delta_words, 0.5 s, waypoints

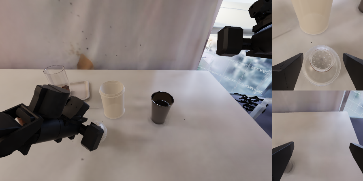R 287 139 358, -2 62 78, 100 3 0, 86. L -146 381 279, 37 69 62, 85 0 -52, 61. Camera 461, 2 63 78, 100 -3 0

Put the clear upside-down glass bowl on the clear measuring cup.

L right 4 down 12 away 5 tipaway 0 close 11
